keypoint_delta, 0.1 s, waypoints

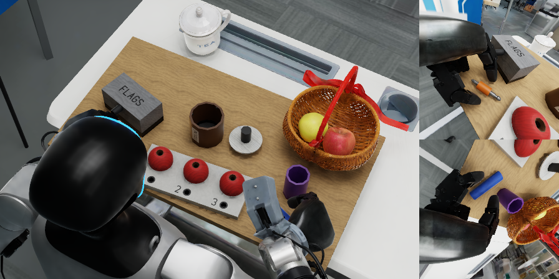R 133 1102 585, -29 83 47, 74 -11 66, 37, tips 11 62 136, 7 107 128, -39 46 65. L -183 1144 748, 54 84 -3, -15 6 -99, 39, tips -2 -59 124, 2 -111 126, -41 -44 58. Camera 1216, 0 83 56, 100 0 0

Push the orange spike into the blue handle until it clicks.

R502501498499502498509499505t500501500i500500500 L500499499500501505499501496t500500500i500499500
